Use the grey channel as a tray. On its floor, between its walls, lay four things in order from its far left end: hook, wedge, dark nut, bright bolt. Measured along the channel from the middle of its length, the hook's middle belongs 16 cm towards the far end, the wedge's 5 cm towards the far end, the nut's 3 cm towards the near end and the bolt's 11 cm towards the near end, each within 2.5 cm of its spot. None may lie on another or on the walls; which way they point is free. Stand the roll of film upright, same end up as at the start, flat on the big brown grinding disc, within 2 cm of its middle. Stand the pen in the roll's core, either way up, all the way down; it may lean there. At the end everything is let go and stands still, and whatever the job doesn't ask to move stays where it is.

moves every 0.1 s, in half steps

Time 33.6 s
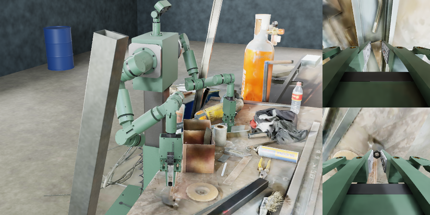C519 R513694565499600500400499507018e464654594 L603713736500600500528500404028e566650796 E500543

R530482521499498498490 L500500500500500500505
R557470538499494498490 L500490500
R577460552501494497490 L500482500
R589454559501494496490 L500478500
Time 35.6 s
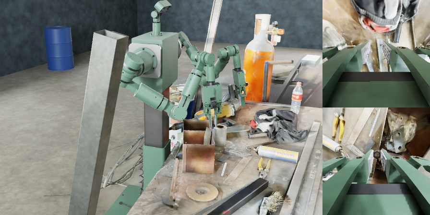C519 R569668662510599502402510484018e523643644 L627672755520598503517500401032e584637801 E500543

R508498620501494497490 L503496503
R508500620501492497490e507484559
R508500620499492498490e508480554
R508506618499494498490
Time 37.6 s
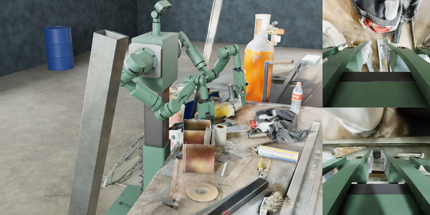C519 R574713728515599505405516473018e516646667 L627672755520598503517500401032e585637801 E500543

Re509494491
hold
hold
hold
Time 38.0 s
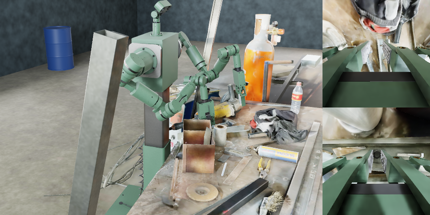C519 R573713728515599504405516473018e517645666 L627672755520598503517500401032e585637801 E500543

R500500500500500500540
R500500500500500500540
R500480500500500500540
R500460500500500500540
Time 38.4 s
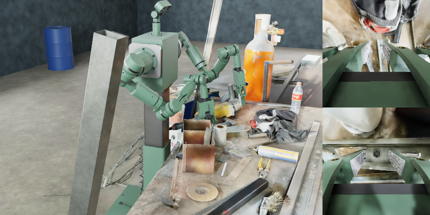C519 R573710728515599504405515473063e518644666 L627672755520598503517500401032e585637801 E500543

R503454501500498500527e522476497
R503452501500498500516e525474494
R504462499497484497500
R503474501492470494500
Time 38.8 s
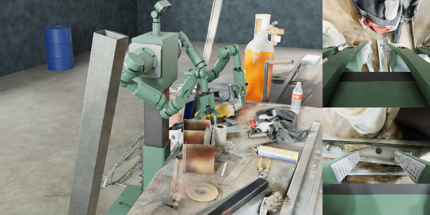C519 R573701728516599504408516464084e522640665 L627672755520598503517500401032e585637801 E500543

R502472499489458493500
R502464499489446491500
R505462496486444490500
R506460498486444490500
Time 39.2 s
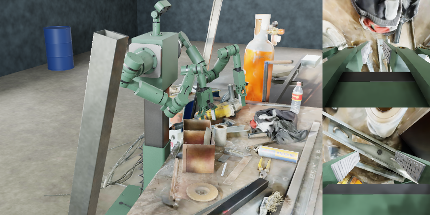C519 R574694728521598502432516428084e526635663 L627672755520598503517500401032e585637801 E500543

R504460499487444492500
R503462497487444492500
R505464496486444490500
R504466494486444490500e504496492
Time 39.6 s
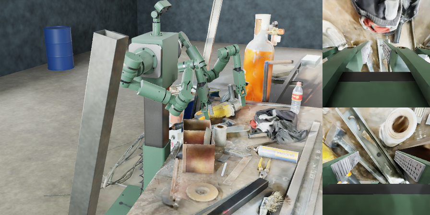C519 R574687728526596502466511407084e530630660 L627672755520598503517500401032e585637801 E500543

R506472492487450492500e497506492
R502482493489454493500
R503486491492464494500
R505490490494476496500
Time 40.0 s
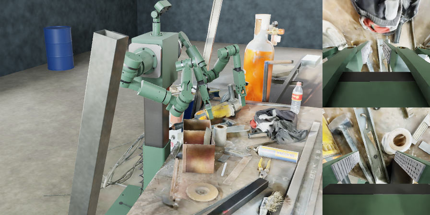C519 R575682726531595504501504400084e531630657 L627672755520598503517500401032e585637801 E500543

R513492470496476495500e487526475
R519494449498476494500e482538458
R520510439500478494500
R528520425500476494500
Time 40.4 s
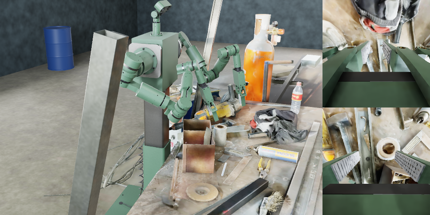C519 R580682714535593509523501403084e528636645 L627672755520598503517500401032e585637801 E500543

R520518441499482496500
R513512458499490496500e478526472
R506506479e484522495
R497502499
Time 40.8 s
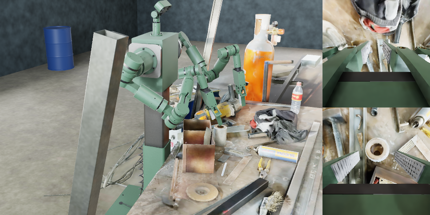C519 R582684707536593511530500405084e525640637 L627672755520598503517500401032e585637801 E500543

hold
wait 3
R506516500
R513532502
R513538502
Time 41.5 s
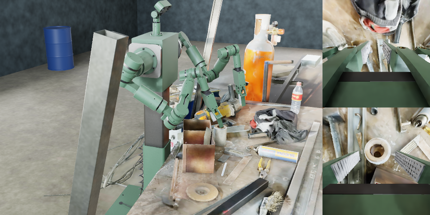C519 R584689707536593512530500405084e524641637 L627672755520598503517500401032e585637801 E500543

R513540502
R516542503e487518511
R516542503e485518513
R510536505
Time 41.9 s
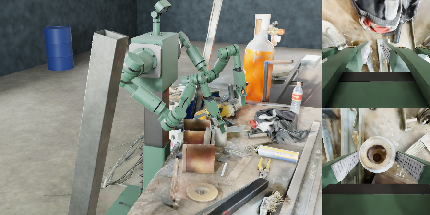C519 R588697708536593512530500405084e521644638 L627672755520598503517500401032e585637801 E500543

R509530503
R504516501
hold
hold
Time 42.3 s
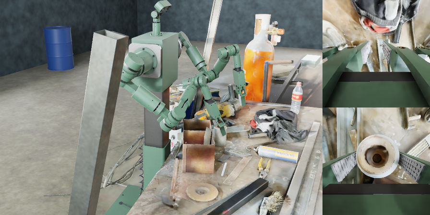C519 R588700709536593511530500404084e520645638 L627672755520598503517500401032e585637801 E500543

hold
R500500500498500501483
R500500500498500501483
R501500502500500500488
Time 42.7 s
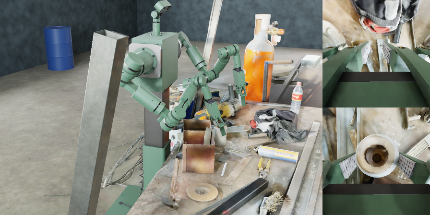C519 R588700709536593511530500405074e521644639 L627672755520598503517500401032e585637801 E500543

R500500500500500500494
R500500500500500500494
R500500500500500500494
R499500498500500500504
hold
R500482500
R500462500
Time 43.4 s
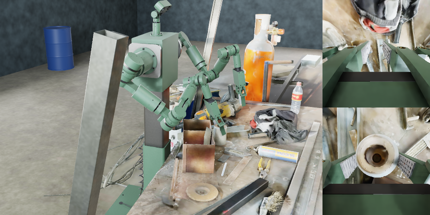C519 R588698708536593511530499404073e521643639 L627672755520598503516500401032e585637801 E500543

R508442491
R512432479
R512448479
R511466482e503496503
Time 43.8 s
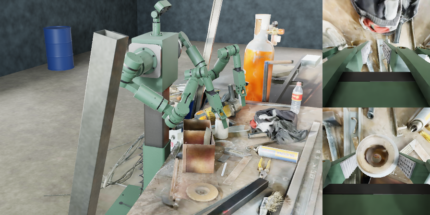C519 R590686704536593511530499404073e525639638 L627672755520598503516500401032e585637801 E500543

R507484489e498504507
hold
hold
hold
R507496483500504500500
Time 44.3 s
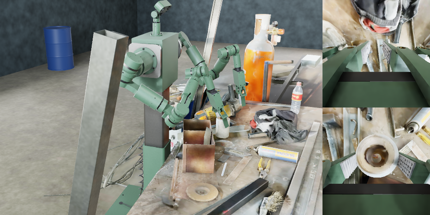C519 R591685703536593510529500404073e524640638 L627672755520598503516500401032e585637801 E500543

R513494464500510500500
R523490431500518500500
R530486406500522500500
R531484392500526500500e488508470
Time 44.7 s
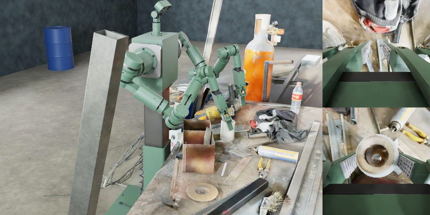C519 R596683686537593505515499401073e524639631 L627672755520598503516500401032e585637801 E500543

R534484387500528500500e487508473
R521488387502528499500
R513488382500528500500
R502492381500526500500
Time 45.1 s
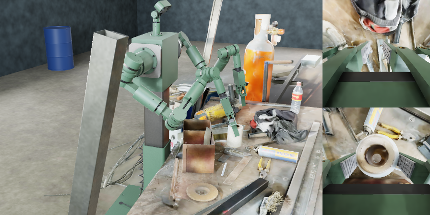C519 R600680660537593498494500400073e520641623 L627672755520598503517500401032e585637801 E500543

R492494382500526500500
R480498382500526500500e466518463
R471498383500524500500e461522465
R465500387500522500500
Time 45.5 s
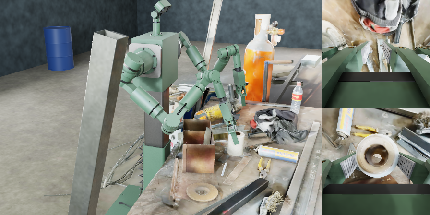C519 R596679634536593490475500403073e513644613 L627672755520598503517500401032e585637801 E500543

R465500387500522500500
R464500386500524500500
R462500386500524500500
R451504392500524500500
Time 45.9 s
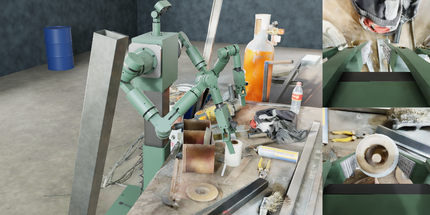C519 R587680609534593484458500409073e503645603 L627672755520598503517500401032e585637801 E500543

R441508398500524500500
R423514410500522500500
R411518422500520500500
R405522435500518500500e415528486
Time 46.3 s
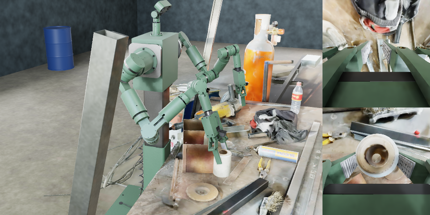C519 R570683591531593479444500417073e487649596 L627672755520598503517500401032e585637801 E500543

R398524441500518500500e411528492
R413524453501516502500
R429524463501514502500
R459534478500508500500
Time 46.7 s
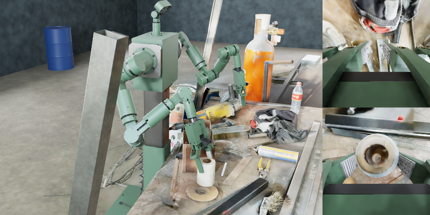C519 R553688581528593476435500424073e470653595 L627672755520598503516500401032e585637801 E500543

R482546489
R491540497
R496528499
R498518501
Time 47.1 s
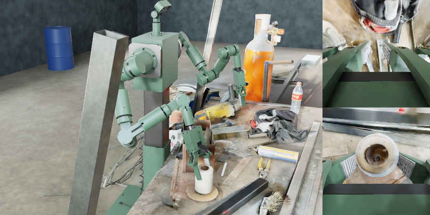C519 R551696580528593475435500424073e464655596 L627672755520598503516500401032e585637801 E500543

R498512501
R500506500
hold
hold
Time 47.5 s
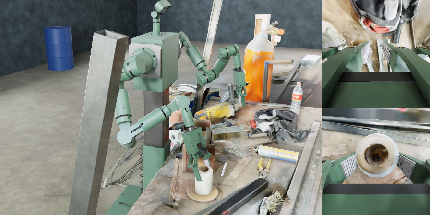C519 R551697580528593475435500424073e463655596 L627672755520598503516500401032e585637801 E500543

hold
R500500500500500500514
R500500500500500500513
R500500500500500500510
hold
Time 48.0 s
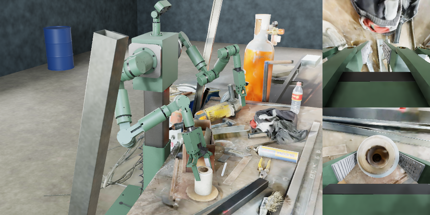C519 R551697580528593475435500424083e463655596 L627672755520598503516500401032e585637801 E500543

hold
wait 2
R493480504
R489460510
R490432520
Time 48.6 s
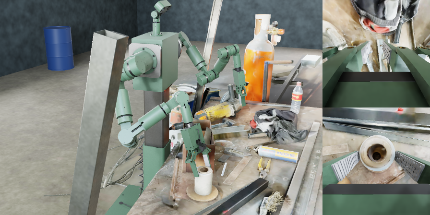C519 R549691582527593475435499424083e467654596 L627672755520598503516500401032e585637801 E500543

R489412531502504499500
R541440545506522500500
R591474558509538501500
R607484565509542501500
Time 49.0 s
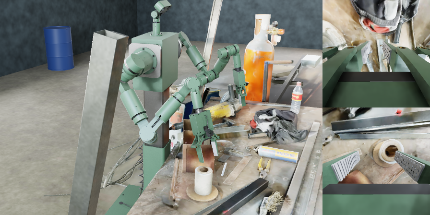C519 R559681592521595475420502440083e491651601 L627672755520598503516500401032e585637801 E500543

R607488567509542503500
R605490568509540503500
R605490568509540503500
R591496581509544503500
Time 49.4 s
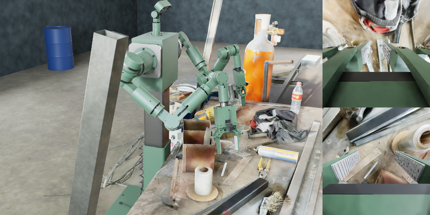C519 R580680605511597477406502466083e515643615 L627672755520598503516500401032e585637801 E500543

R576502595509548503500e583452597
R550512606513552502500e556468597
R527520618516556497500
R508522605512548498500
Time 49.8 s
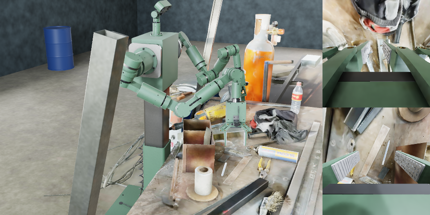C519 R592683631502599484401504512083e528637636 L627672756520598503517500401032e585637801 E500543

R493522593510538499500
R492516566508526497500
R495512542504516501500
R499506522502510499500
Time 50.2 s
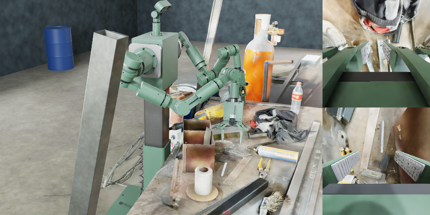C519 R591687643500599489405503530083e528638645 L627672756520598503517500401032e585637801 E500543

R499500504
hold
hold
hold
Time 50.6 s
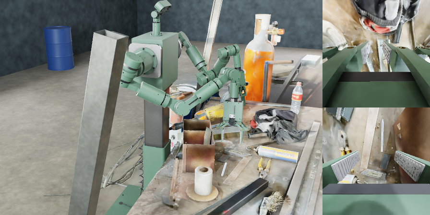C519 R591687644500599489405504531083e527639645 L627672756520598503517500401032e585637801 E500543

R495518497503500501460
R490536495507500502460
R482552491511500501460
R480564490511500501474
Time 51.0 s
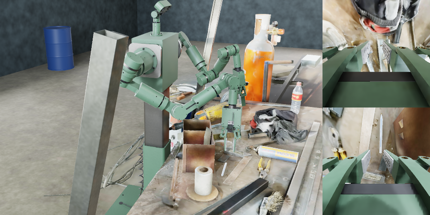C519 R588696642500600495405502531030e523644643 L627672756520598503517500401032e585637801 E500543

R480568492511500501493
R483564493508500499500
R485558494
R491556497
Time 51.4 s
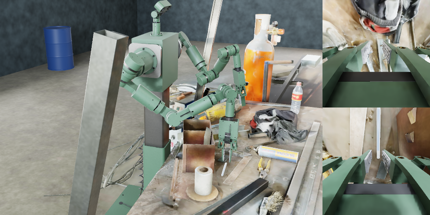C519 R585708641500600500405501531027e517650641 L627672755520598503517500401032e585637801 E500543

R494542500
R494528500
R497516499
R500510500
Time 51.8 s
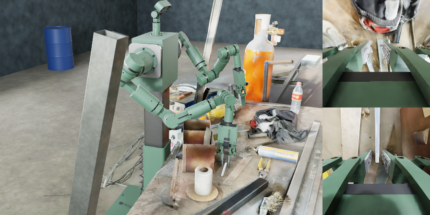C519 R584715641500600500405500531027e514652641 L627672755520598503517500401032e585637801 E500543

R500504500
hold
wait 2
R500500500500500500495
R500500500500500500495
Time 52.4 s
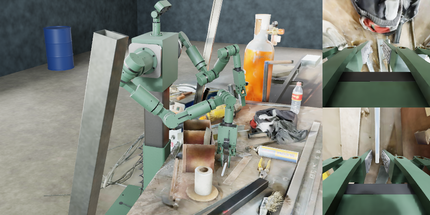C519 R584716641500600500405500531023e514653641 L627672755520598503517500401032e585637801 E500543

R500500500500500500495
R500500500500500500495
R500500500500500500495
R500500500500500500495
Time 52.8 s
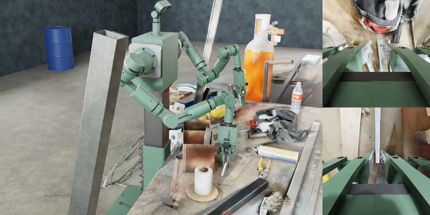C519 R585716641500600500405500531016e514653641 L627672755520598503517500401032e585637801 E500543

R500498500501500502495
R500498500501500502495
R500500500500500500495
hold
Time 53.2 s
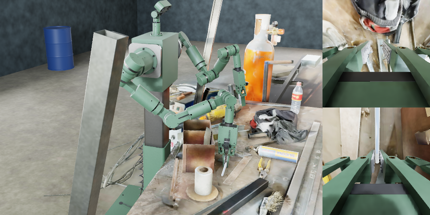C519 R584716641500600500405500531010e514652641 L627672755520598503517500401032e585637801 E500543

hold
hold
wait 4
R504484501
R511468501
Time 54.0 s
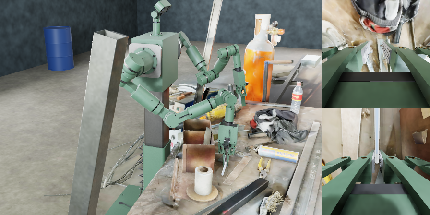C519 R585713641499600500405499531008e516651641 L627672755520598503517500401032e585637801 E500543

R527444497501500497500
R537424496499500496500
R539428497498500494500
R540436499
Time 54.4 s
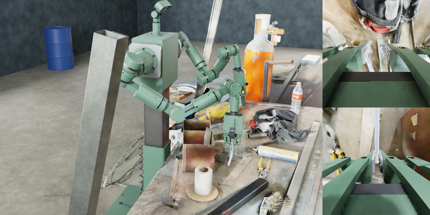C519 R592699641502600499405502531008e522644640 L627672755520598503517500401032e585637801 E500543

R529452499
R518466498499500496500
R510484499
R504496501
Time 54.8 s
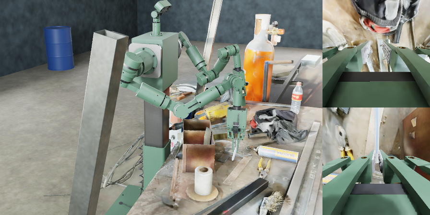C519 R595694641503600499405503531008e526640640 L627672755520598503517500401032e585637801 E500543

hold
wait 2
R501484489507504496500
R501470478515508489500
R505446458527512479500
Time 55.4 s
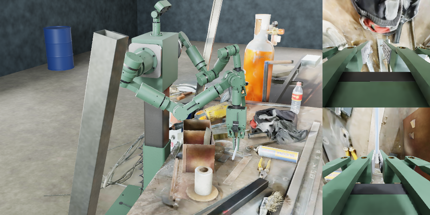C519 R596688637510599508407507535008e524641636 L627672756520598503517500401032e585637801 E500543

R504426444537516471500
R502420436540518468500
R499418433541520465500
R487426430543520465500
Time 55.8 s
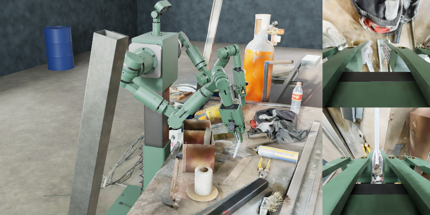C519 R596672626534589531414515550008e519645625 L627672756520598503517500401032e585637801 E500543

R475434430544520466500
R453444427544520466500
R436450422543520465500
R422466423540520468500
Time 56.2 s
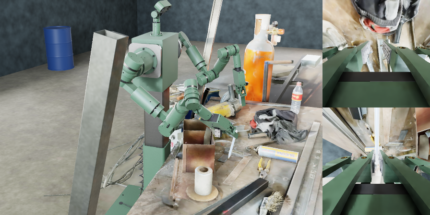C519 R587659610561561551428516567008e509652618 L627672756520598503517500401032e585637801 E500543

R410480427539518470500
R407484430537518471500
R407484430537518471500
R410486431537516471500
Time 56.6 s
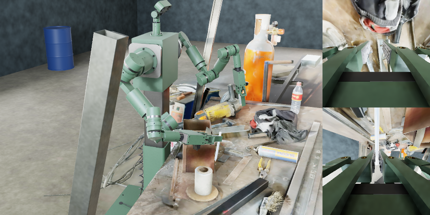C519 R564654593580524555442509581008e495660614 L627672755520598503517500401032e585637801 E500543

R413486434535516473500
R430492448528514478500
R447496461522512482500e429522496
R470510479512506492500e429522501
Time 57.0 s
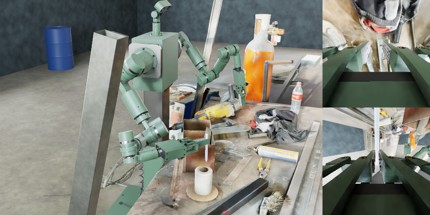C519 R550653582587500549451501587008e483664612 L627672755520598503516500401032e585637801 E500543

R483528493
R493514498
R499502498e487502500
Re487502500
